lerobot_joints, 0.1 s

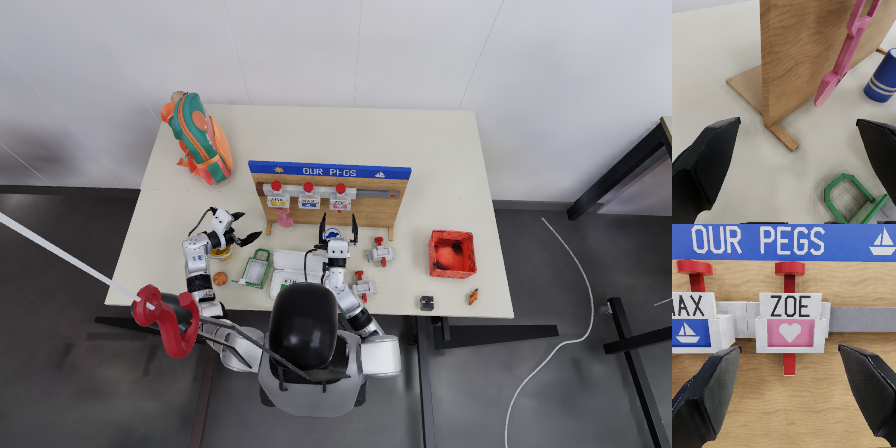R joints -25 -3 30 -16 -1 10 -38, 358 -42 201, 95 1 31, 1 -100 0, 68. L joints -39 48 10 31 -19 21 -68, 376 220 105, 63 -70 -35, -72 -69 9, 81. Camera -107 -45 1069, 46 1 -89, 4 -100 1
{"right_j1.pos": -24.8, "right_j2.pos": -2.7, "right_j3.pos": 30.3, "right_j4.pos": -16.2, "right_j5.pos": -1.3, "right_j6.pos": 10.2, "right_j7.pos": -37.8, "right_grip.pos": 84, "left_j1.pos": -38.7, "left_j2.pos": 47.9, "left_j3.pos": 9.6, "left_j4.pos": 30.8, "left_j5.pos": -19.4, "left_j6.pos": 21.0, "left_j7.pos": -67.7, "left_grip.pos": 100}

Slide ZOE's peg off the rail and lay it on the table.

{"right_j1.pos": -32.1, "right_j2.pos": -1.7, "right_j3.pos": 25.7, "right_j4.pos": -8.8, "right_j5.pos": 1.5, "right_j6.pos": 9.5, "right_j7.pos": -35.7, "right_grip.pos": 89, "left_j1.pos": -38.7, "left_j2.pos": 47.9, "left_j3.pos": 9.6, "left_j4.pos": 30.8, "left_j5.pos": -19.4, "left_j6.pos": 21.0, "left_j7.pos": -67.7, "left_grip.pos": 100}
